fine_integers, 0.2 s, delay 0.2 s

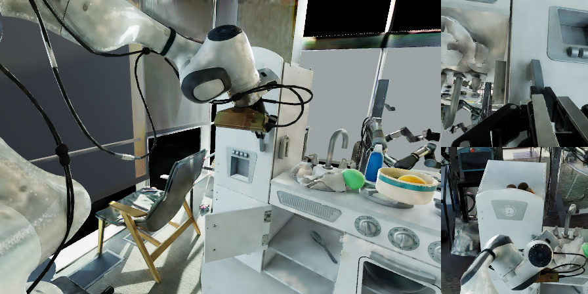R 584 -143 156, 70 -6 -71, 6 100 -1, 13. Camera -79 -351 282, 86 45 -24, 48 -88 4
58441,-14251,15633,685,23582,-482,1285

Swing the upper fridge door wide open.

58695,-14082,15932,868,23561,-424,1
